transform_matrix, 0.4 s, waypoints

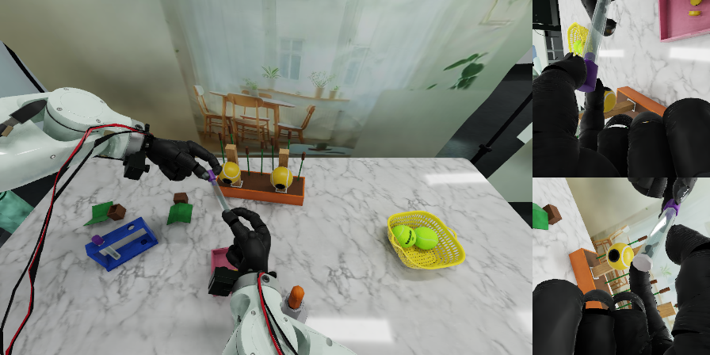R 427 66 223, 74 47 49, -62 20 76, 34, tips 0 -121 200, -1 -165 191, -10 -130 105, 7 -131 92, 23 -123 99. L 494 106 266, -52 -84 -17, 60 -21 -77, 13, tips -16 133 203, -26 159 188, -21 130 100, -12 126 85, 11 123 92. Camera 170 -11 611, 68 0 -74, 0 -100 0
right matrix: -0.254 -0.623 0.740 0.427 0.861 0.202 0.466 0.066 -0.440 0.755 0.485 0.223; gripper: 0.034; thumb: 0.000 -0.121 0.200; index: -0.001 -0.165 0.191; middle: -0.010 -0.130 0.105; ring: 0.007 -0.131 0.092; little: 0.023 -0.123 0.099
left matrix: -0.608 0.604 -0.515 0.494 0.499 -0.214 -0.840 0.106 -0.617 -0.768 -0.171 0.266; gripper: 0.013; thumb: -0.016 0.133 0.203; index: -0.026 0.159 0.188; middle: -0.021 0.130 0.100; ring: -0.012 0.126 0.085; little: 0.011 0.123 0.092

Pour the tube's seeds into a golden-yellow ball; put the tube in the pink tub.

right matrix: -0.253 -0.625 0.739 0.435 0.862 0.201 0.465 0.072 -0.439 0.754 0.488 0.228; gripper: 0.038
left matrix: -0.609 0.604 -0.515 0.494 0.498 -0.214 -0.840 0.106 -0.617 -0.768 -0.171 0.266; gripper: 0.000
